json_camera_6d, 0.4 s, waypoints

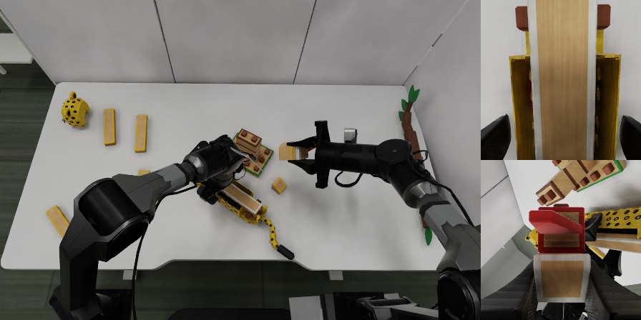R 124 -18 720, -72 -10 69, 6 98 21, 31. L -57 67 849, -12 36 93, 59 -72 36, 84. Camera 856, 2 -43 -90
{"right": {"position": [0.124, -0.018, 0.720], "rotation": [0.691, -0.194, 0.697, 0.062, 0.976, 0.210], "gripper": 0.031}, "left": {"position": [-0.057, 0.067, 0.849], "rotation": [-0.796, -0.593, 0.120, 0.592, -0.723, 0.357], "gripper": 0.084}}

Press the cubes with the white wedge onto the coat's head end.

{"right": {"position": [0.124, -0.017, 0.720], "rotation": [0.690, -0.193, 0.697, 0.059, 0.976, 0.211], "gripper": 0.000}, "left": {"position": [-0.057, 0.066, 0.849], "rotation": [-0.801, -0.584, 0.131, 0.588, -0.725, 0.359], "gripper": 0.022}}
